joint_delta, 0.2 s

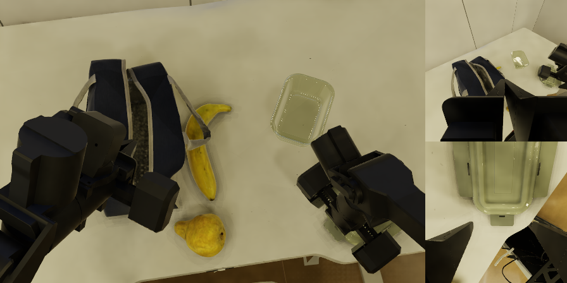R joints 15 93 54 -50 3 78, 261 -247 40, 4 -4 -100, -89 -46 -2, 86. L joints -38 81 86 -43 -2 -1, 324 65 329, 65 -46 -60, -58 -81 0, 0. Camera 50 1 923, 41 -6 -91, -14 -99 0

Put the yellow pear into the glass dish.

R527479592384502556499
